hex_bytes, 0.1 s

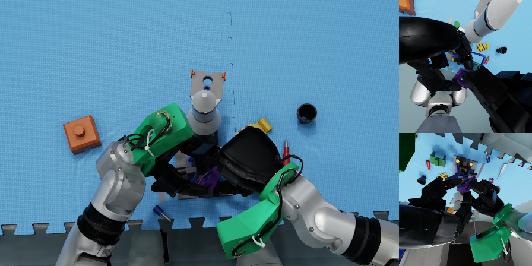R 22 859 189, -40 92 1, -75 -33 57, 28, tips -3 65 134, -3 100 132, -43 38 56. L 13 871 186, 75 33 -57, -35 -53 -77, 39, tips 9 -62 135, 7 -105 135, -37 -38 67. Camera 1040, 0 96 29, 100 0 0

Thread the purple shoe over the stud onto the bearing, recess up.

7FF7FC803809808819A8B800800800800800800800800800800800800800800800FFF800800800800800800800800800
